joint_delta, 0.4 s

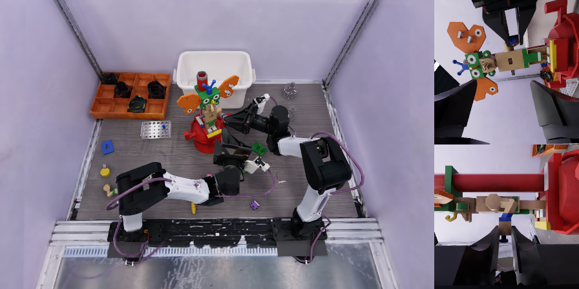R joints 15 102 47 55 -49 89, 366 -41 214, 43 90 1, 1 1 -100, 18. L joints -74 106 53 57 -71 107, 272 -18 235, 100 -6 2, 3 22 -97, 86. Camera -171 7 968, 49 -1 -87, -1 -100 0

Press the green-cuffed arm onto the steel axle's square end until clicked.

R494505503501489502482 L500500500500500500501
